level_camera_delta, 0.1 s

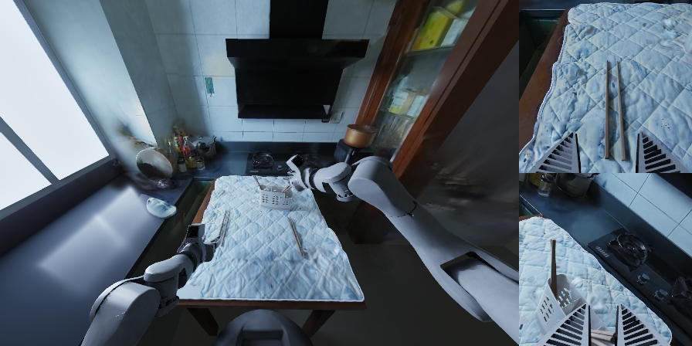R 136 396 577, -23 52 82, 74 -45 50, 27. L -209 597 382, 0 67 75, 100 0 0, 60. Base. Camera 699, 0 55 84, 100 0 0

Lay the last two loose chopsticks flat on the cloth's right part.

R504503496495511515501 L500500500500500500502 B500500500
